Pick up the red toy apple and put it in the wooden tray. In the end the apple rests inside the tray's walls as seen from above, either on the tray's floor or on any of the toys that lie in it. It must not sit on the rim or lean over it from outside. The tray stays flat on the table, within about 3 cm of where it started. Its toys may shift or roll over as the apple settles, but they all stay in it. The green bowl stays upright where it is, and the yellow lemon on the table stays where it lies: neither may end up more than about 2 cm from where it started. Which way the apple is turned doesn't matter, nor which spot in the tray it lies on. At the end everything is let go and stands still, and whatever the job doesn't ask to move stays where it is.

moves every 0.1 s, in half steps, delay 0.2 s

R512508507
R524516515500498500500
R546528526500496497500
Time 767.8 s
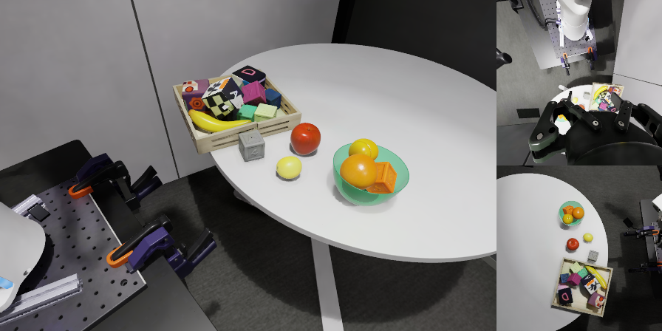C545 R457512339492600505453492588090e362450272

R560540536498494499500
R571546542498492499500
R577550544498490499500
R580548546498490499500
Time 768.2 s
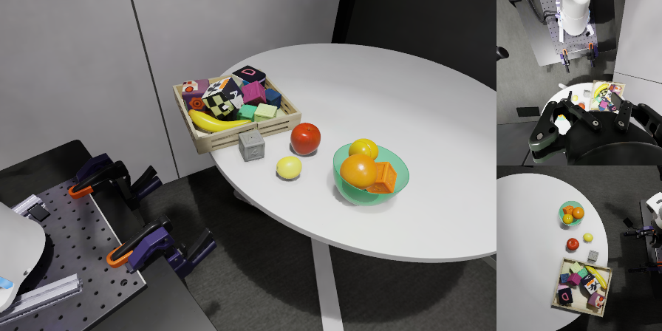C545 R462515343493600506452492588090e366447274

R583542546498490499500
R585540547498490499500
R586538545498488499500
R586540545497488498500
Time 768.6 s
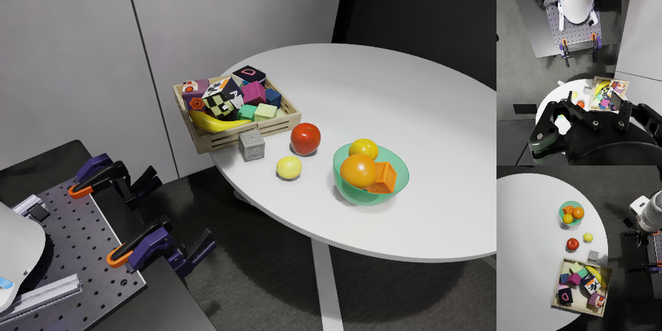C545 R472523349494600505449492586090e376441281

R587540546497488498500
R587540546497488498500
R589540545497488498500
R589542545497488498500
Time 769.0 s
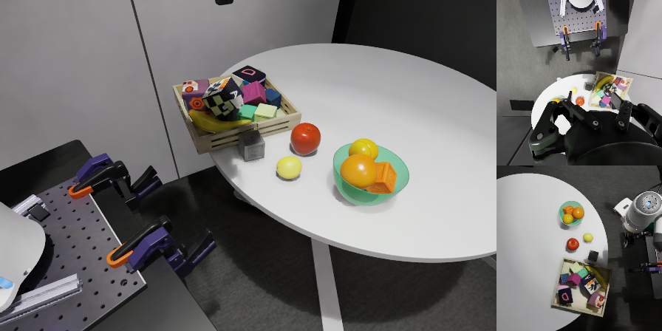C545 R481529354494600505446493584090e386437288

R590542546497488498500
R590542546497488498500
R590542546498488496500
R592542547498488496500
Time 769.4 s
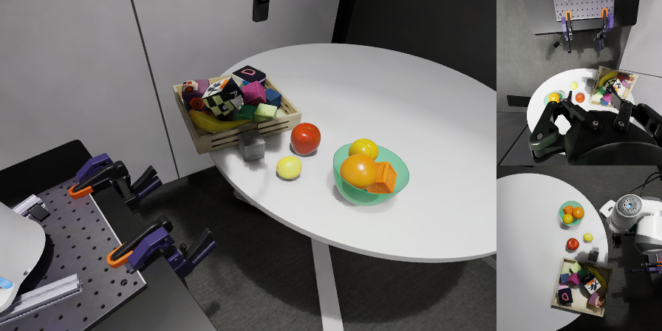C545 R491536361495600504442494581090e398435296

R589542548498488496500
R589544548498488496500
R589546548498488496500
R587548546498488496500
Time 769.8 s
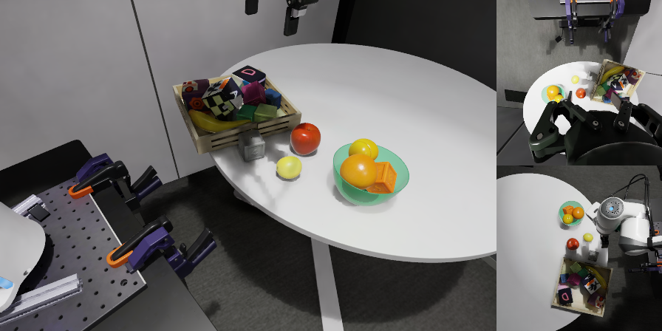C545 R503544367496600502438496578090e411436306

R586552548500490497500
R583556546500490497500
R580560546500490497500
R575564543500490497500
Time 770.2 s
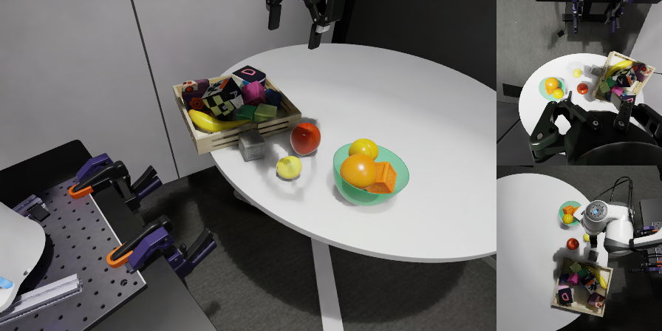C545 R514552373498600501434498575090e421440314

R573568543500490497500
R568572539501490498500
R563576539501490498500
R556580536501492498500
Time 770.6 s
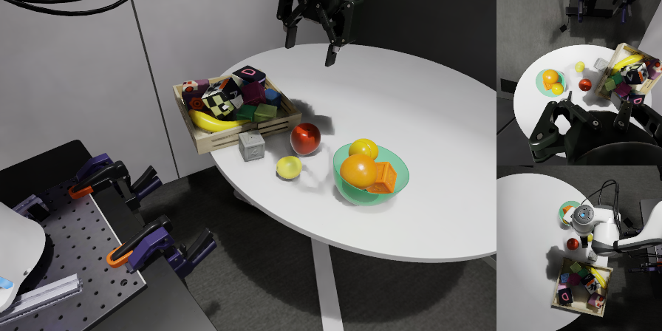C545 R523562378499600500431499573090e431445322

R552582533502492497500
R545584530502492497500
R540580527504494498500
R530558524503494500500
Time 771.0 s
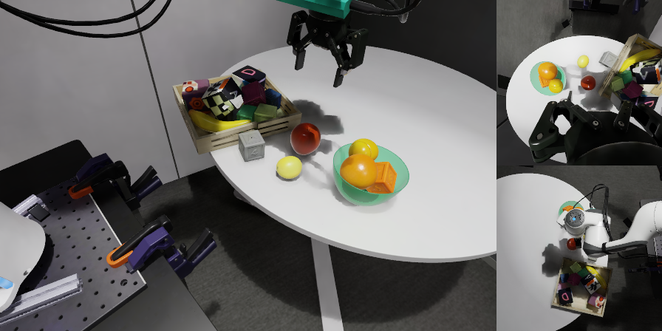C545 R528573381499600499429500570090e439451327

R525550520
R521540518
R518536516
R517532515
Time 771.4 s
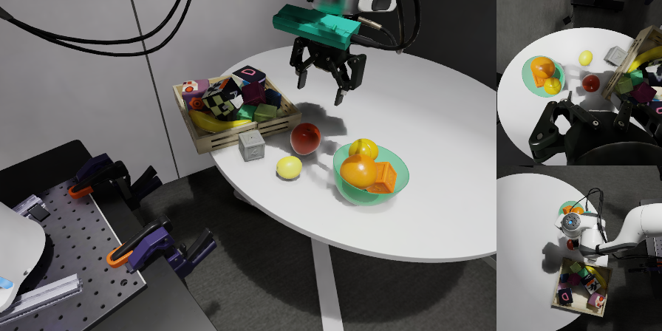C545 R532585383500600498427501568090e445457332

R515524513
R513520512
R513516512
R512514511
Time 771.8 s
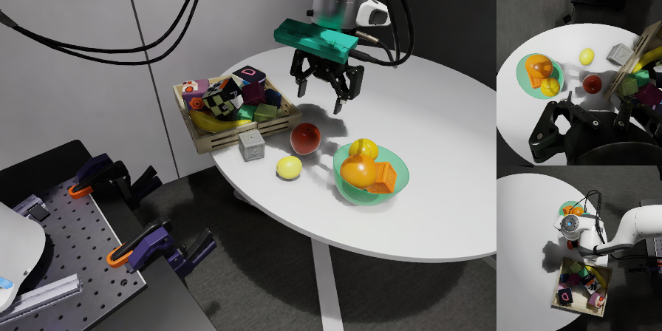C545 R532591383500600498427501568090e447460334

R512516511
R510516510
R510512510
R510506510
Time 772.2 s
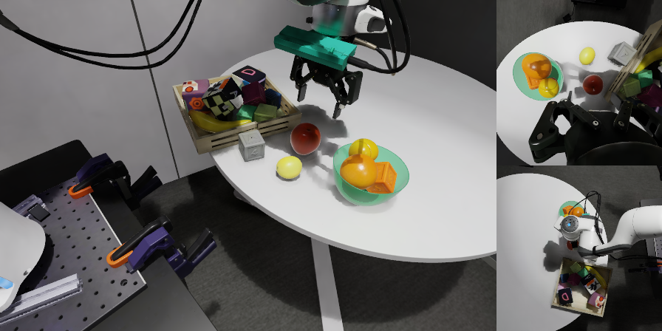C545 R533593384500600498427501568090e448462335

R512500511
R512498511
R510496510
R510498507
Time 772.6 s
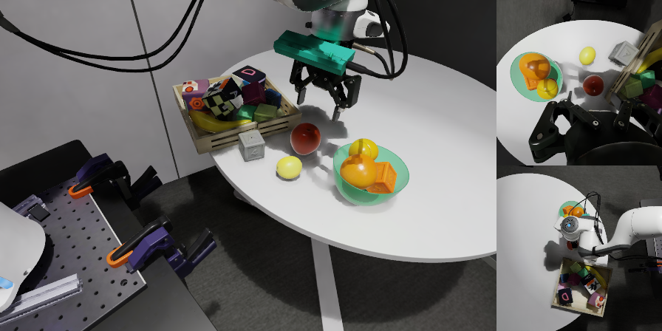C545 R533595384500600498427501568090e449463335

R505500504
hold
hold
hold
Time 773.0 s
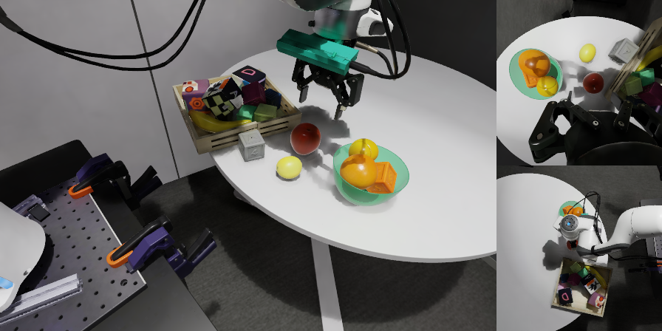C545 R534595385500600500427500568090e449463335

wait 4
R496514505
R495530511
R490556517
R488578523
R490592520
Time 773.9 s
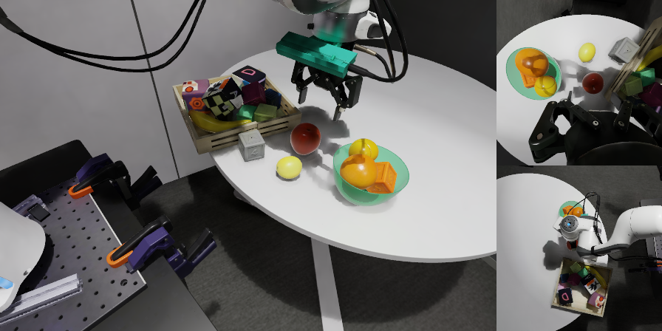C545 R534597386500600500426500567090e450464335

R494592518
R498572513
R503558510
R504546508
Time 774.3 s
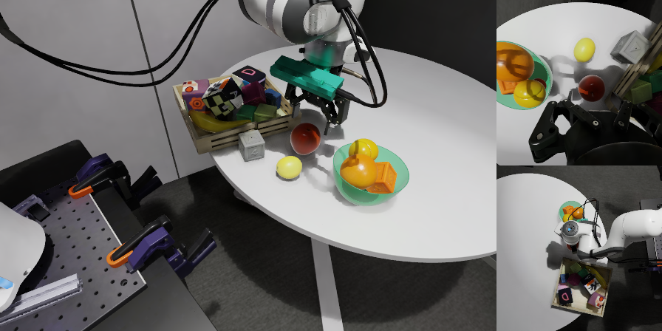C545 R531609388499600501425499567090e454470338

R504538508
R502534507
R502530507
R501520506
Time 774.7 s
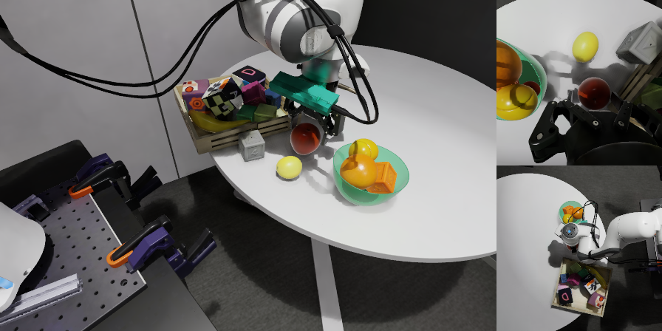C545 R532617388499600500426499567090e456475340

R501518506
R501516506
R501518506
R499520504
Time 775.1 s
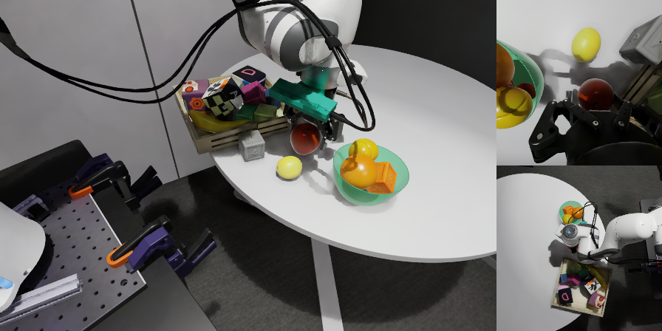C545 R532620388499600500426499567090e457478341

R500516503
R500512503500504497460
R500506503500504497460
R499502504498504499460
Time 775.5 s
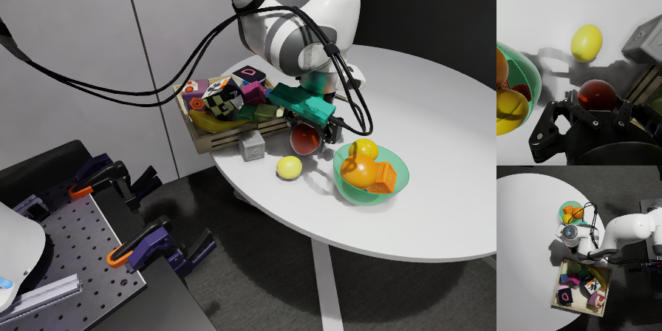C545 R532623388500600500426499567088e458479342

R498500503498504499460
R496502502498504499460
R497502500497502500460
R497502500497502500460
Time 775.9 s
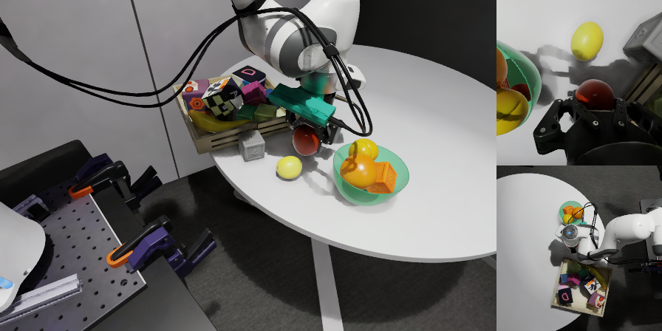C545 R532623389500600501426500567073e458479342

R497502500
R497502498
R498502496
R499502494
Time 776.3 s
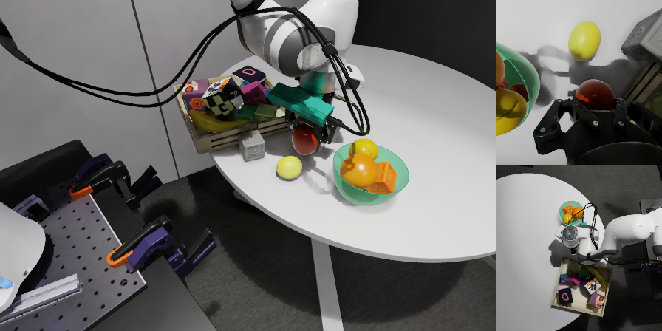C545 R532623389500600501427500568073e458480342

R499502494
R499502494
R499502494
R499502494
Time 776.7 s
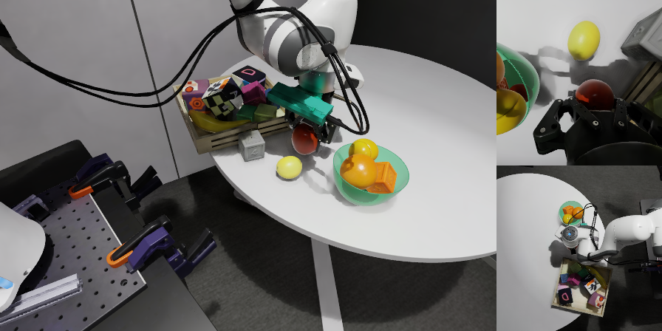C545 R532623389501600500427500568073e458480342

R501502496
R501502496
R501502496
hold
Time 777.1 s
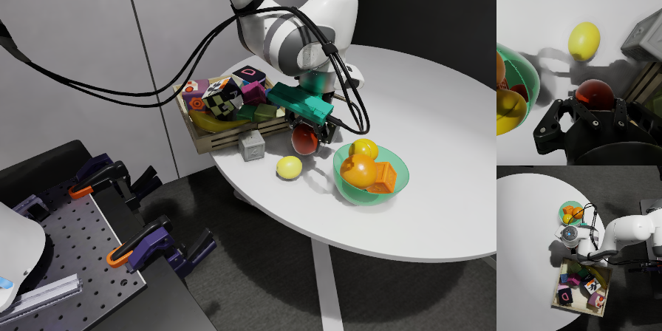C545 R532623389500600500427500568073e458480342

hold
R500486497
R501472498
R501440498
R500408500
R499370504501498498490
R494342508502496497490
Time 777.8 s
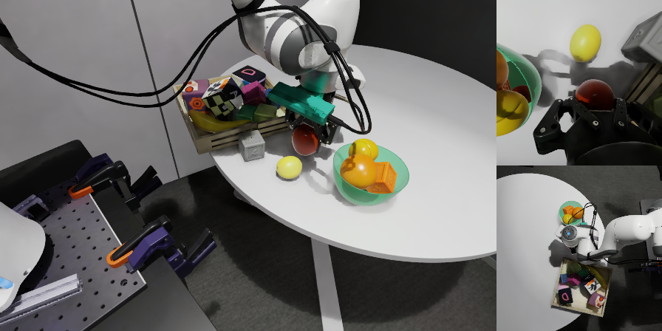C545 R532623388499600499427500568073e458479342

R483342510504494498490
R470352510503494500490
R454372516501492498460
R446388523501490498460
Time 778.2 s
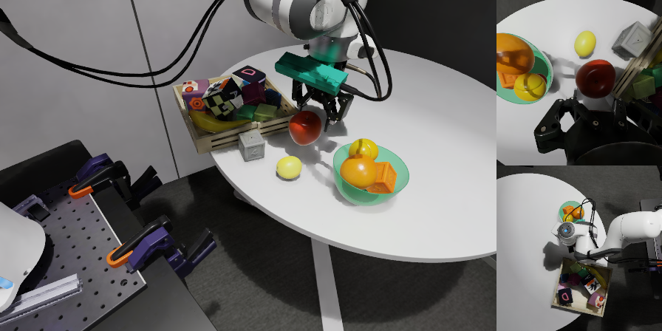C545 R534605390500600500426500567067e453471339

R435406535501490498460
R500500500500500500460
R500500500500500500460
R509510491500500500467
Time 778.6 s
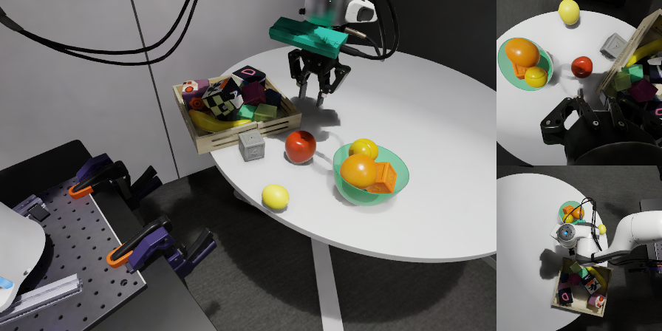C545 R530592395500600499424500564040e448463337

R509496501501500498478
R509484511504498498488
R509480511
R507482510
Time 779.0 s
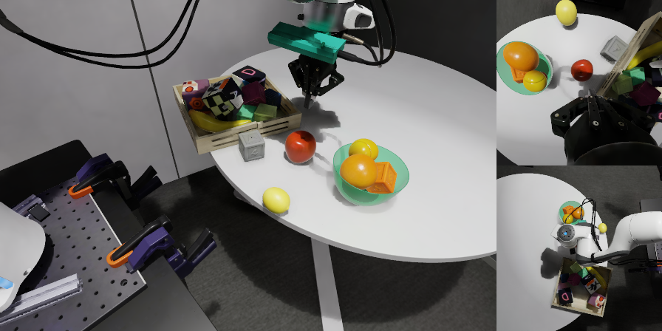C545 R529595392499600498424500565001e448464338

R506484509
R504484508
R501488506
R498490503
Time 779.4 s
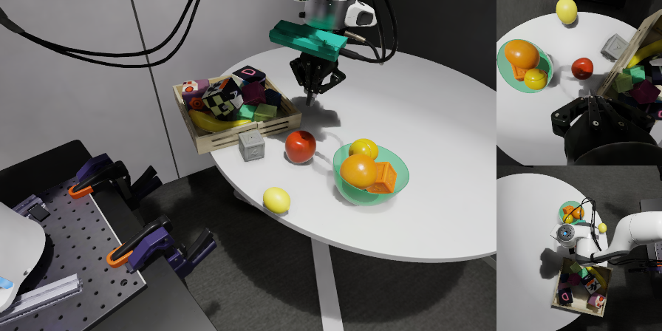C545 R531594393499600498424501565000e448464338

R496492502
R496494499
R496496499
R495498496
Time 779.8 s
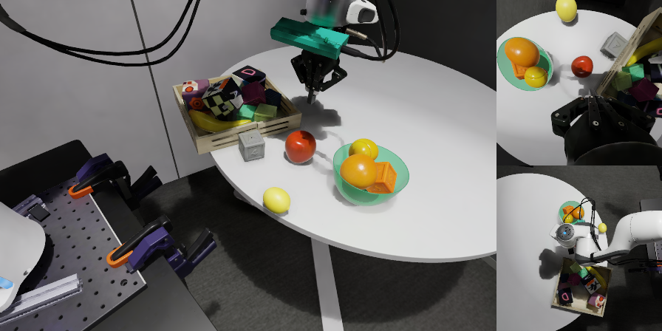C545 R531593394500600499424500565000e448464337

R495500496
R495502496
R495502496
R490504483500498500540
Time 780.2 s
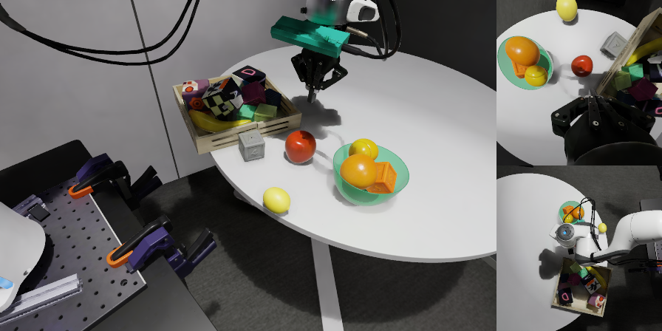C545 R531592394500600500424500564000e448464337

R487504473500498500540
R484504461501496498540
R484504454502494497540
R482508450502494497540
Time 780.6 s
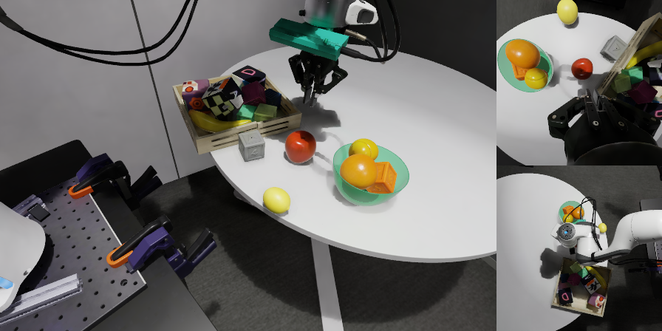C545 R530593392499600499423500564020e448463336

R481512451502494497540
R486508465502494497540
R487514473502496497535
R491516481502496497525
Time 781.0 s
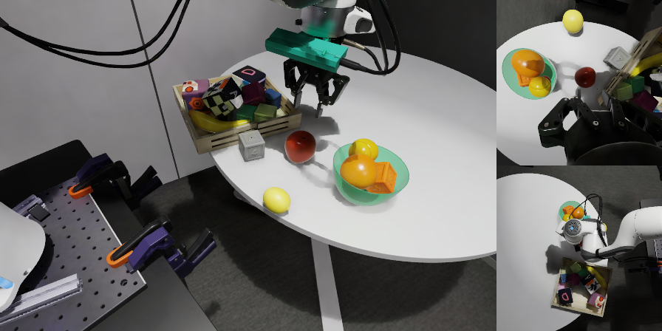C545 R527595385499600499421500561060e447460334

R495518484502496497515
R498516486502498497505
R500516490
R502516494
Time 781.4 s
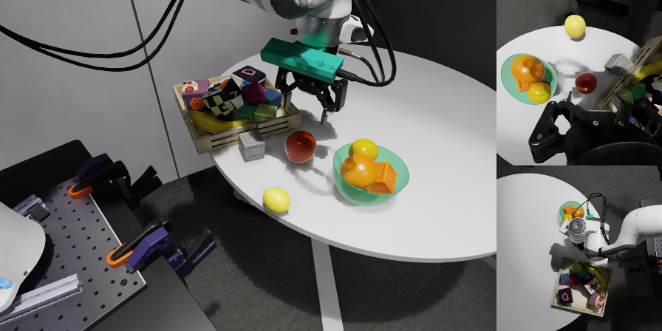C545 R525597381499600500420500559090e447459332

R504518498501498498500
R506520499
R509518501
R510516503
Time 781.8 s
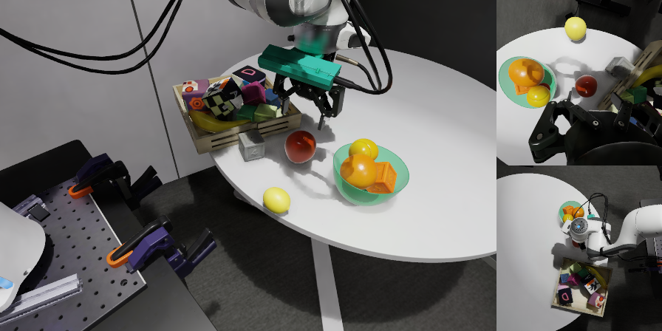C545 R524599380499600500419500559090e447459332

R512514504
R514514505
R514512505
R514512505
R512512504
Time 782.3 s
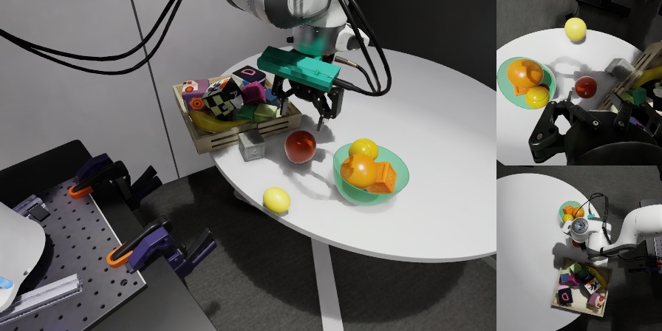C545 R524599380499600500419500558090e447459332

R509510504
R508506503
R506502505
R506498505
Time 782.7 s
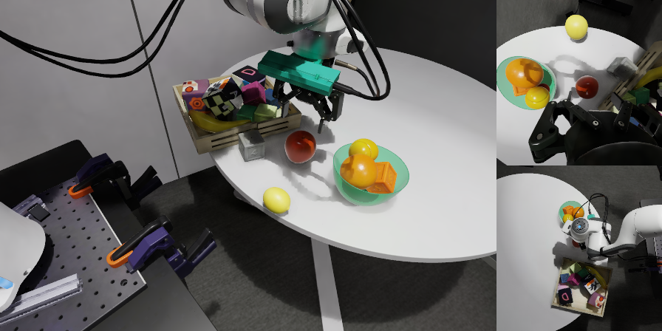C545 R525601380500600500419500558090e448460332

R505496504
R503498502
hold
hold
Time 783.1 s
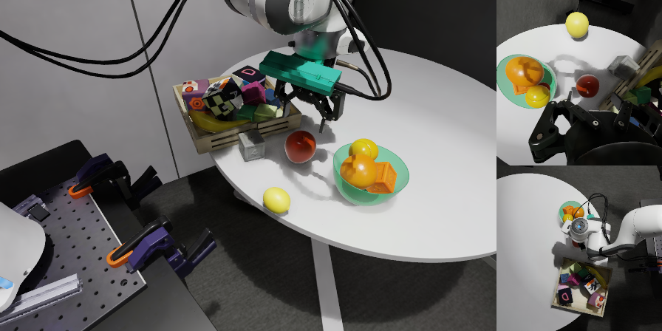C545 R526601380501600500419500558090e448461333

hold
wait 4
R500516500
R500532500
R502560501
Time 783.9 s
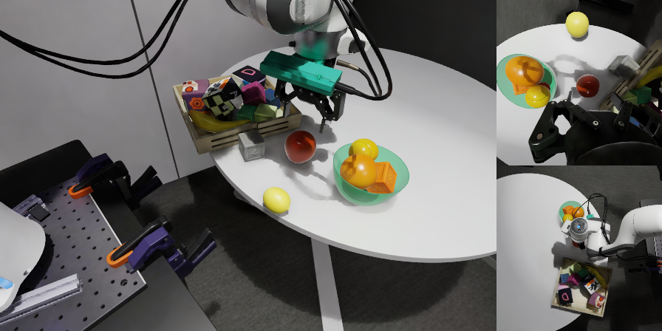C545 R526601380500600500419500558090e449461333

R505574504
R508568506
R510564507
R510554507
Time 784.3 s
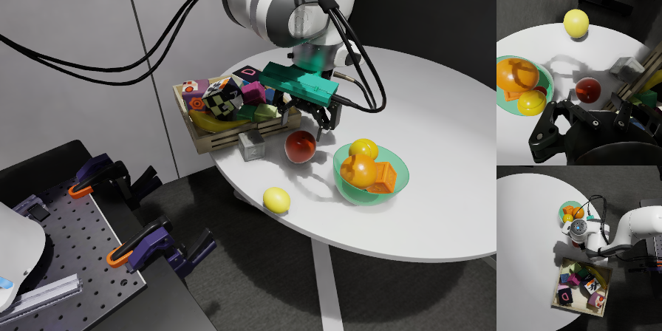C545 R525608379499600499419500558090e451464334

R511546508
R510538507
R510532507
R508522506
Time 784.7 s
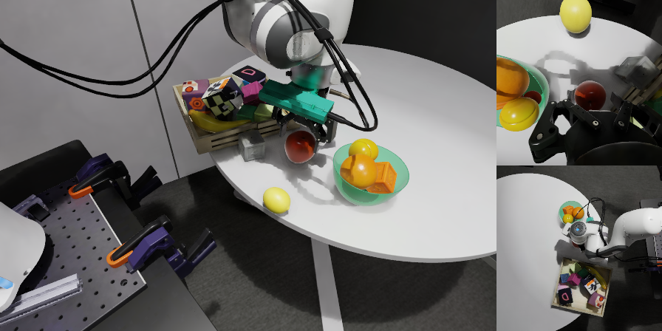C545 R525615379498600499419499558090e454469336

R508518506
R508518506
R508518506
R506522505
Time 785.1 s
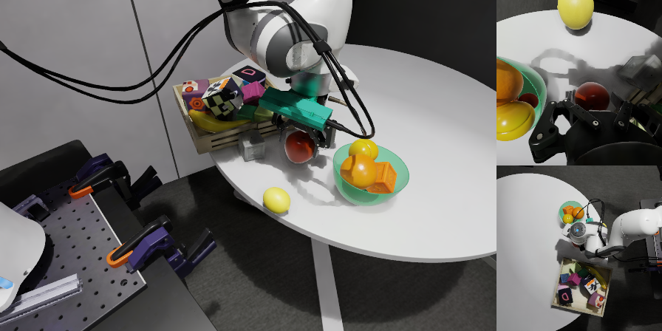C545 R525620380499600499419500558090e456472337

R506518505
R506514505504500495460
R506508505504500495460
R505504506504500495460
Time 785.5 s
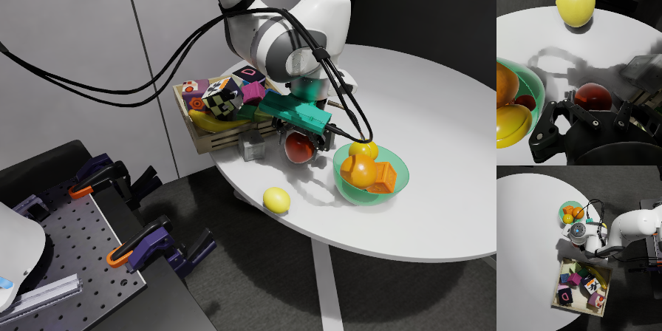C545 R525622380499600499419500558090e456473338

R504502505502500497460
R502504504502500497460
R500504503502500497460
R500504500501500498460
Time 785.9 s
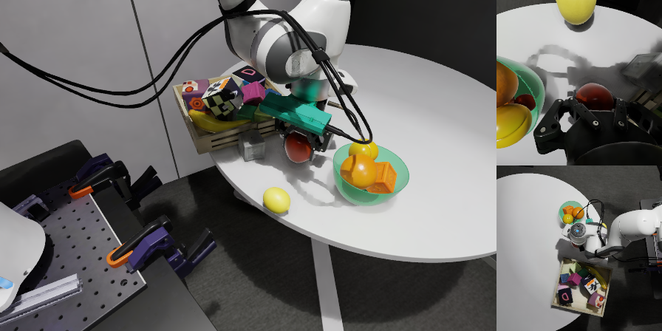C545 R526622380499600499419500558072e457474338

R498504499
R497504498
R497504498
R497504498
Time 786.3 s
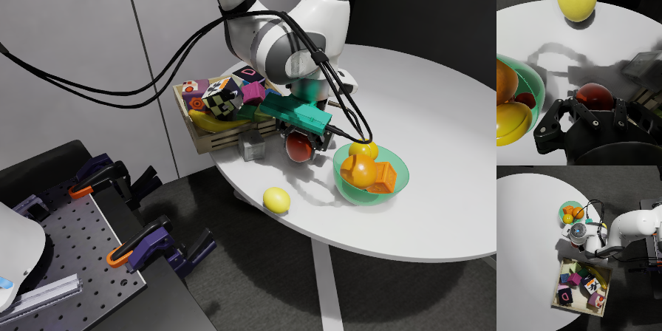C545 R526622381501600500419500558072e457473338

R497504498
R497504498
R497504498
R497504498
R497504498
R497504498
R497504498
R497504498
R497488498
R497472498
R497440498
R497408498
R492370497
R485344494
R475342497
R466352500498498503490
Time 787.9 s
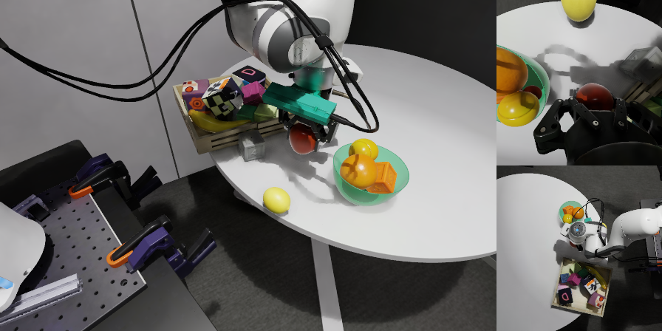C545 R528617382502600501419501558072e455471337

R456372510
R447388518496496502490
R438406531495496504490
R432416539495498504490
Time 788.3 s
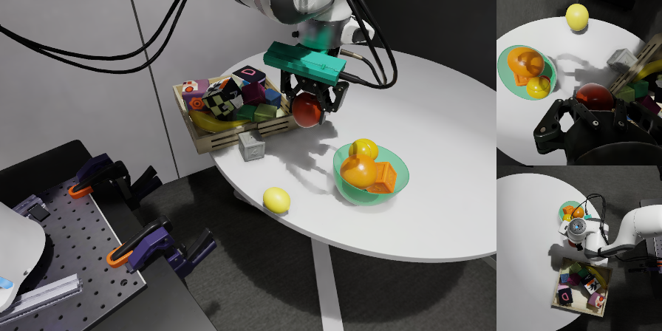C545 R527596385502600502418500557072e447460333

R429430547
R428442551494500501490
R427454553494500501490
R428464551493498500490
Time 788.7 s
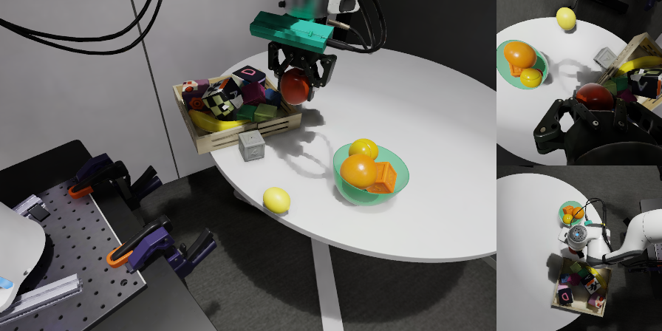C545 R519587393501600503416499554072e441455332

R431470551493498500490
R431474551493500500490
R432474552493500500490
R436474555493500500490
